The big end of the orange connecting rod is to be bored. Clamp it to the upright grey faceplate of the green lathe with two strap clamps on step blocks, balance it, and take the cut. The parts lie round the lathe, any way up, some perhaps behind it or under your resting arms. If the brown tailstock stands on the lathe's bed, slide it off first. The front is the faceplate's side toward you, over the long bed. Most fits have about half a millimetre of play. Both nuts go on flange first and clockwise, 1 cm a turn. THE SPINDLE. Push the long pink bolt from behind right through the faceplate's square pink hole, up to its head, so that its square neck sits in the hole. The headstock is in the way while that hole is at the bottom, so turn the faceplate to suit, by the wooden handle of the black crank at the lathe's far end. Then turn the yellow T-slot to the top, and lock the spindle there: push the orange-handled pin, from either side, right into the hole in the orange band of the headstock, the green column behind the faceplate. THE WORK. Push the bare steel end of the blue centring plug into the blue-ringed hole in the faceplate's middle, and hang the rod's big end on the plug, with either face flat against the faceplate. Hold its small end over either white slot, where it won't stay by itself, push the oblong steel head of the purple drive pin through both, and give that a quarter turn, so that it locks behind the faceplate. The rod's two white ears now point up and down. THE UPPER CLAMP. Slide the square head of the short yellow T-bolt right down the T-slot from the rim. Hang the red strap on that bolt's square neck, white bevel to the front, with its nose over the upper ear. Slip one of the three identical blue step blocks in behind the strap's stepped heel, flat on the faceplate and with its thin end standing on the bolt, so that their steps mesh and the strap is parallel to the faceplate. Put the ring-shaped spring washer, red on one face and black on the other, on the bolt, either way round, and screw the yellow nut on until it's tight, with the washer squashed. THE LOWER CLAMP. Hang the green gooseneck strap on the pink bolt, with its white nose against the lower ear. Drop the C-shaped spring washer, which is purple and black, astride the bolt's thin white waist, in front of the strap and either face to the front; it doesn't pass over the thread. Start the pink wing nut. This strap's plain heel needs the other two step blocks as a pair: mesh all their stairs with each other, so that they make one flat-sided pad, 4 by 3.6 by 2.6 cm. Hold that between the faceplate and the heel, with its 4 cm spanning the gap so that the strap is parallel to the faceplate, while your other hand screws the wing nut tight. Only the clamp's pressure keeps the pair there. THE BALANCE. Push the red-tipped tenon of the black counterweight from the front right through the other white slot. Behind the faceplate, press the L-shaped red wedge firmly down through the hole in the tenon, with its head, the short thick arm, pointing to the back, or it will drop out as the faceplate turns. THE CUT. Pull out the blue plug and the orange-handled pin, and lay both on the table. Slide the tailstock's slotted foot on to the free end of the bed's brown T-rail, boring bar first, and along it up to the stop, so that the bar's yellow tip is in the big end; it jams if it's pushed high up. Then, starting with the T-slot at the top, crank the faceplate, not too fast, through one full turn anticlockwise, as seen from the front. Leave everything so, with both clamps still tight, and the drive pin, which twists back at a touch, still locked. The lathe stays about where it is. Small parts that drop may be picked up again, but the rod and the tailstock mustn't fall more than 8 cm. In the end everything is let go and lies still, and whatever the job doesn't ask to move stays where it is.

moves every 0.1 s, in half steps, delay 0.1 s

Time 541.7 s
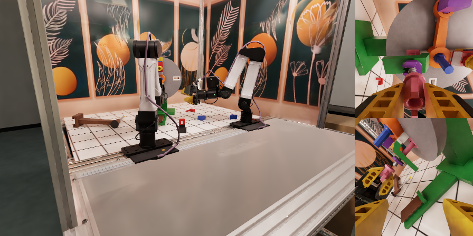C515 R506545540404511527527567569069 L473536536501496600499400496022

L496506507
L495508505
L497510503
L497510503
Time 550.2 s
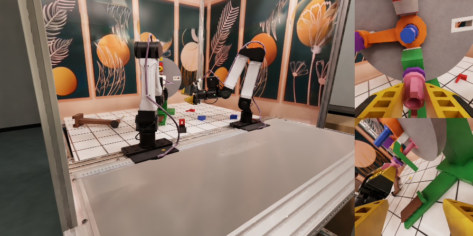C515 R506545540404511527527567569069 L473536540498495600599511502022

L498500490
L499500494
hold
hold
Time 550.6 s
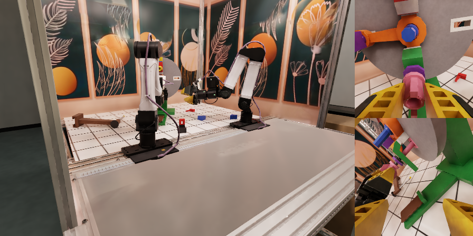C515 R506545540404511527527567569069 L473536539498496600599511502022

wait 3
L498500500501498512490
L499500502500498525490
L498498507501498535490
L498498509500496541490
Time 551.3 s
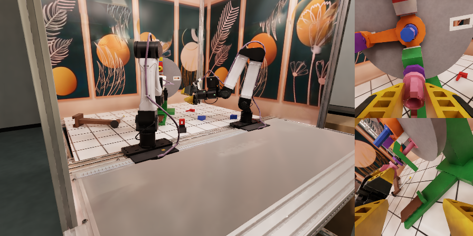C515 R506545540404511527527567569069 L473536539498496600599515502022

L501498512499498544490
L502498516499498546490
L503498518499498546490
L504498522499498546490
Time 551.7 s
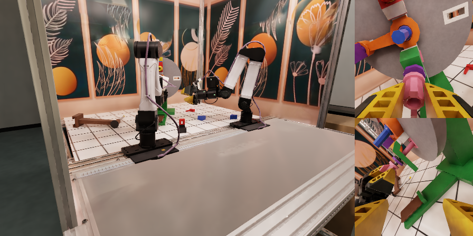C515 R506545540404511527527567569069 L473536539498495600594533503022

L502498524500498548490
L503498528500498548490
L503500528500498548490
L504502530497498546490
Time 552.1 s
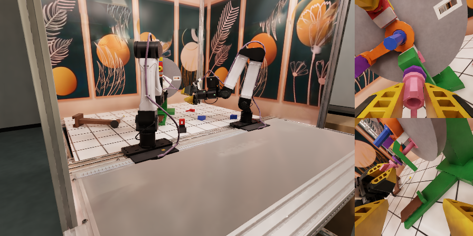C515 R506545540404511527527567569069 L473535540498495600585552504022

L503504528497498546490
L503502528497498546490
L504502530500498548490
L504502530500498548490
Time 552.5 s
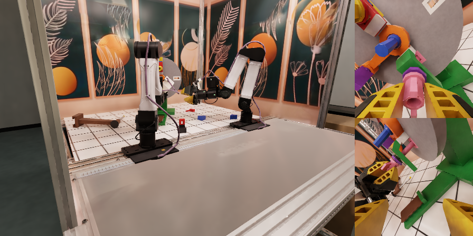C515 R506545540404511527527567569069 L473535541498495600573568505022

L504502530500498548490
L503502528499498546490
L503502526499498546490
L503502526499498546490
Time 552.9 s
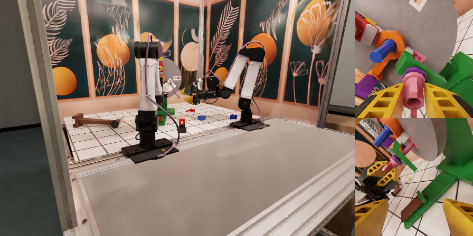C515 R506545540404511527527567569069 L474535541498495600557582505022

L503502526499498546490
L503502526500498548490
L503502528500498548490
L503502528500498548490
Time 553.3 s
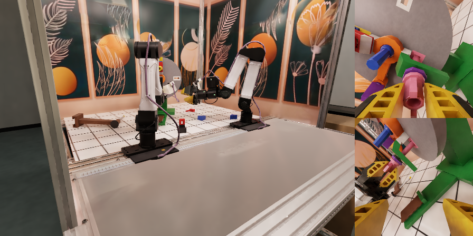C515 R506545540404511527527567569069 L474536541498495600539592506022

L503502528500498548490
L503500528500498548490
L503500526500498548490
L503500526500498548490
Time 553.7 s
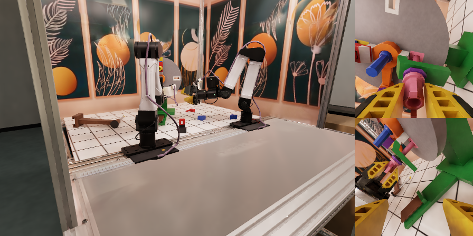C515 R506545540404511527527567569069 L474536541498495600520598506022

L503500526500498548490
L503500528500498548490
L503500528498498550490
L501500529498498550490
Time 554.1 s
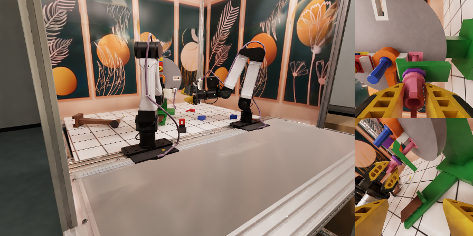C515 R506545540404511527527567569069 L474536541499495600498600505022

L502500531498498550490
L502500531499498552490
L502500531500498539490
L501500529501498527490
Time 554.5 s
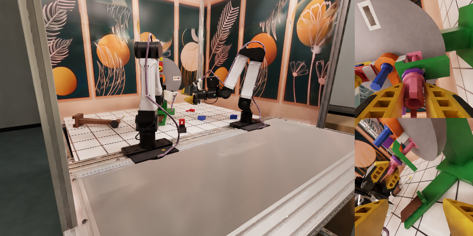C515 R506545540404511527527567569069 L474536541499495600477597505022

L501498529500498516490
L501498529501500510490
L500500500500500500490
hold
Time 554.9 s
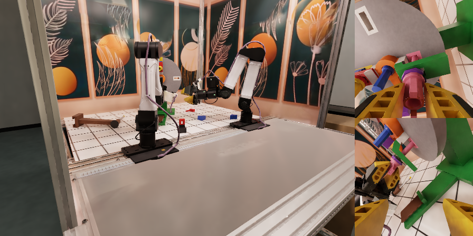C515 R506545540404511527527567569069 L474536541499495600471596505022

hold
hold
hold
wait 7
L500498502500500502540
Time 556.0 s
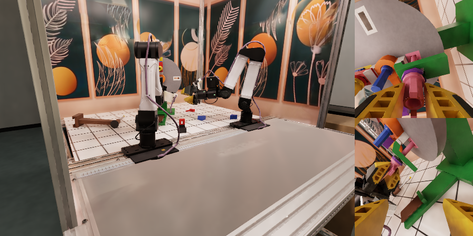C515 R506545540404511527527567569069 L474537541499495600471596504022

L500498502500500502540
L500498502500500502530
L500498502500500502505
hold
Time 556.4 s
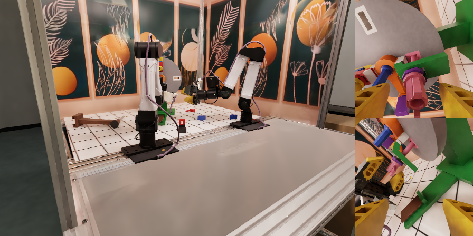C515 R506545540404511527527567569069 L474537541499495600471596504064

hold
hold
hold
L502500501500502485500
L502502501499504471500
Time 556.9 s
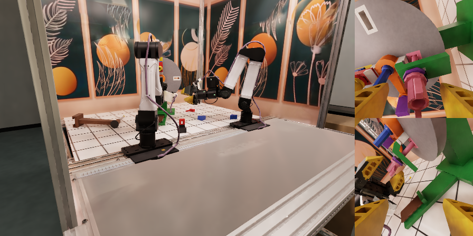C515 R506545540404511527527567569069 L474536541499495600471596505065

L502502500499504457500
L500502500500506451500
L502504500499506447500
L502504500500506442500
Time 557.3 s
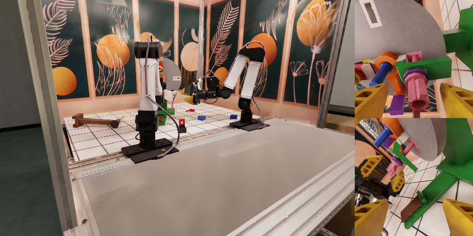C515 R506545540404511527527567569069 L474536541499495600487599505065

L502504500500506442500
L502504500499508440500
L502504500499508440500
L504504499499508440500
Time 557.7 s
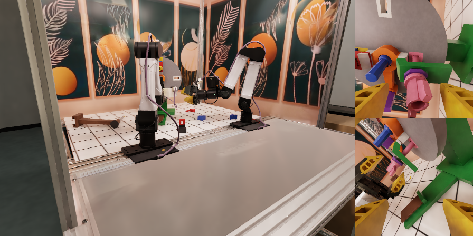C515 R506545540404511527527567569069 L474536541499495600513599505065

L504504499499508440500
L502504500498508443500
L504504499498508443500
L504504499497508441500
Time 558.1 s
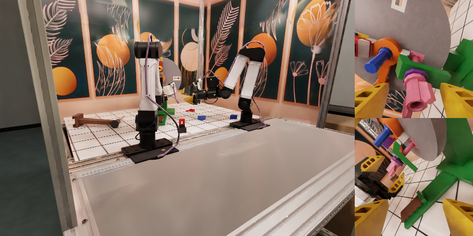C515 R506545540404511527527567569069 L474536541498495600538592505065

L502504500497508441500
L502504500497508441500
L502504500497508441500
L504504499497508441500
